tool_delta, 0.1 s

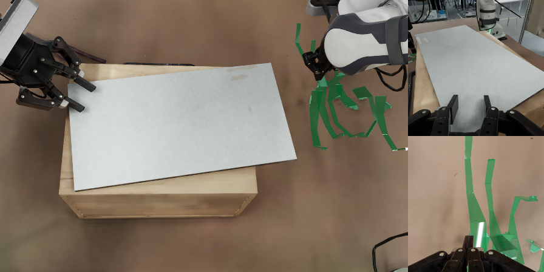R 357 836 516, 0 100 0, 98 0 17, 2. L -152 687 352, 81 49 -31, -35 0 -94, 40. Camera 917, 9 92 38, 100 -10 0

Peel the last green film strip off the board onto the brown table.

R498498499500500500498 L490501500500499500499
